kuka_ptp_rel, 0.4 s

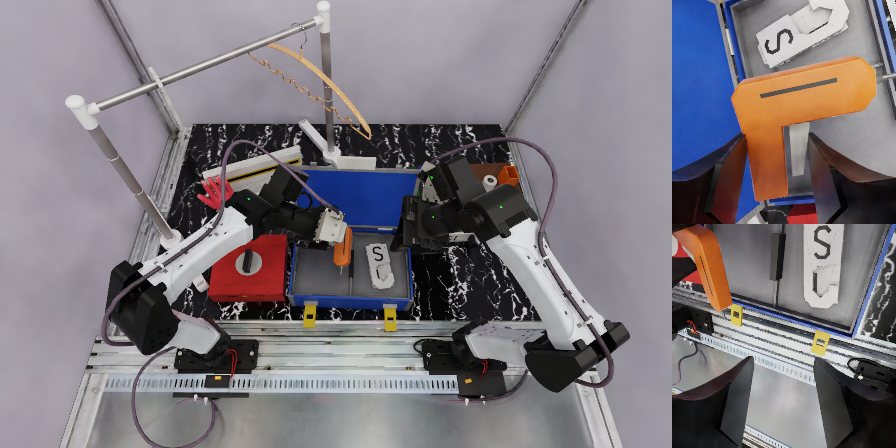R joints 29 69 83 -76 -14 32, 176 -135 260, 29 42 -86, 8 -91 -41, 49. L joints -38 82 69 -40 37 64, 238 27 190, 1 -77 -64, -91 26 -33, 46. Camera -171 12 947, 50 0 -86, 0 -100 0

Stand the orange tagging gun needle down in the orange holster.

R: PTP_REL {A1 -2.69, A2 9.07, A3 11.02, A4 1.15, A5 -12.03, A6 -4.62}
R: GRIP(49.8)
L: PTP_REL {A1 0.94, A2 -5.78, A3 -4.24, A4 11.65, A5 6.71, A6 -1.72}
L: GRIP(29.7)
